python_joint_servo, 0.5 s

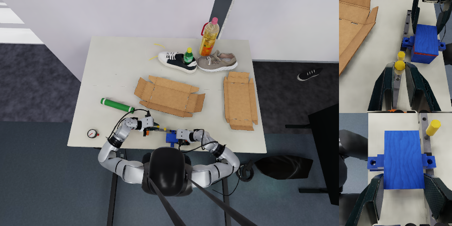R joints -27 -61 29 -39 32 47 47, 194 -48 46, 2 68 -73, 100 -3 0, 46. L joints -24 60 -16 -22 -33 33 -61, 244 69 89, 12 -83 -54, -99 -13 -1, 14. Camera 14 4 1000, 33 0 -95, 6 -100 2
right.servo_j([-0.467, -1.069, 0.513, -0.681, 0.553, 0.829, 0.816])
right.gripper.move(0.046)
left.servo_j([-0.424, 1.039, -0.275, -0.385, -0.580, 0.581, -1.063])
left.gripper.move(0.014)

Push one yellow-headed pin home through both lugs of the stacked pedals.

right.servo_j([-0.467, -1.069, 0.513, -0.681, 0.553, 0.831, 0.816])
right.gripper.move(0.000)
left.servo_j([-0.295, 1.037, -0.177, -0.820, -0.767, 0.866, -0.785])
left.gripper.move(0.000)
